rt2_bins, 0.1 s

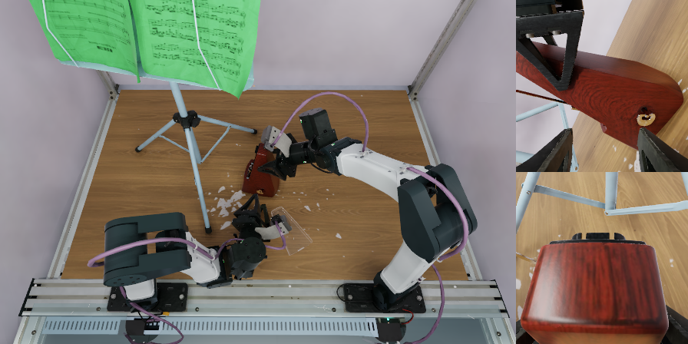R 338 3 145, 18 82 -54, 98 -21 0, 60. L 223 19 106, 97 -21 -12, -20 -43 -88, 44. Camera -110 18 847, 50 0 -86, 1 -100 0

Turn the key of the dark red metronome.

0 128 128 128 128 127 128 1 128 128 128 128 128 128 128
